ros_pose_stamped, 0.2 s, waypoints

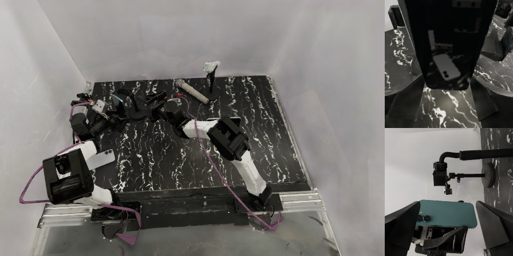R 438 186 189, 74 67 -5, -8 1 -100, 90. L 392 290 164, 79 -60 -13, -60 -80 7, 71. Camera -173 -9 928, 53 -3 -85, -5 -100 0
right_pose: {position: {x: 0.4375, y: 0.1860, z: 0.1889}, orientation: {x: -0.654, y: 0.315, z: -0.258, w: 0.637}}
right_gripper: {position: 0.0903}
left_pose: {position: {x: 0.3919, y: 0.2899, z: 0.1636}, orientation: {x: 0.719, y: -0.216, z: 0.618, w: 0.235}}
left_gripper: {position: 0.0712}

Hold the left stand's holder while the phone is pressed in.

right_pose: {position: {x: 0.4440, y: 0.2018, z: 0.1918}, orientation: {x: -0.638, y: 0.327, z: -0.245, w: 0.653}}
right_gripper: {position: 0.0902}
left_pose: {position: {x: 0.3946, y: 0.2878, z: 0.1742}, orientation: {x: 0.696, y: -0.239, z: 0.637, w: 0.229}}
left_gripper: {position: 0.0305}
